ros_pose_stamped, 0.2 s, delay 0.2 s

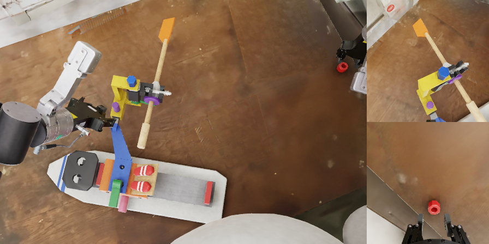R 355 -576 61, 0 -1 -100, 70 71 -1, 36. L 462 52 191, 24 -49 -84, -87 -49 4, 0. Camera 154 5 979, 25 -12 -96, -44 -90 0
right_pose: {position: {x: 0.3554, y: -0.5763, z: 0.0611}, orientation: {x: 0.378, y: 0.926, z: -0.005, w: 0.000}}
right_gripper: {position: 0.0364}
left_pose: {position: {x: 0.4617, y: 0.0517, z: 0.1909}, orientation: {x: 0.830, y: -0.481, z: 0.234, w: 0.159}}
left_gripper: {position: 0.0000}

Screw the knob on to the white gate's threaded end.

right_pose: {position: {x: 0.3566, y: -0.5758, z: 0.0525}, orientation: {x: 0.389, y: 0.921, z: -0.003, w: 0.005}}
right_gripper: {position: 0.0370}
left_pose: {position: {x: 0.4617, y: 0.0518, z: 0.1909}, orientation: {x: 0.829, y: -0.481, z: 0.235, w: 0.159}}
